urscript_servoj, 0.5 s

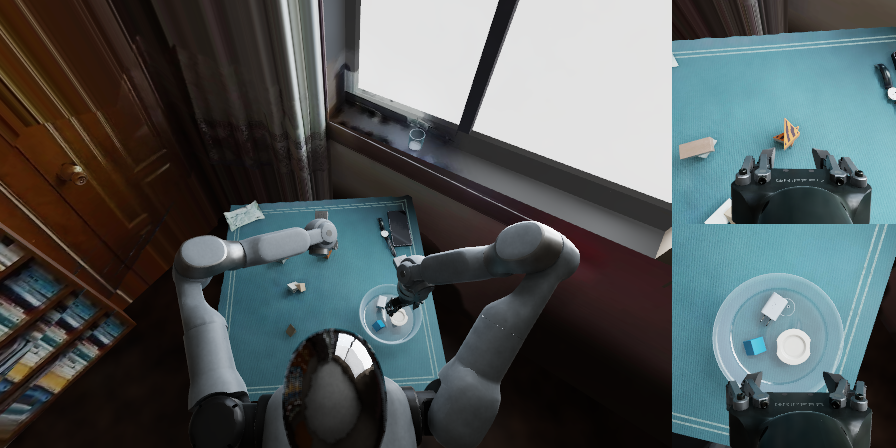R joints 58 59 -129 117 153 -26 27, 351 -224 128, 0 0 -100, 25 -97 0, 77. L joints 154 70 -92 -81 -152 18 -52, 608 20 144, 40 -3 -91, -9 -100 0, 49. Camera -87 -11 1357, 55 -1 -84, -5 -100 -2
servoj([1.0152, 1.0303, -2.2491, 2.0344, 2.6689, -0.4540, 0.4670]) # right
rq_move(62) # right
servoj([2.6793, 1.2300, -1.6058, -1.4080, -2.6602, 0.3064, -0.9045]) # left
rq_move(133) # left

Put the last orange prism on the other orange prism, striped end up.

rq_move(61) # right
servoj([2.6775, 1.2271, -1.6064, -1.4079, -2.6595, 0.3066, -0.9061]) # left
rq_move(132) # left
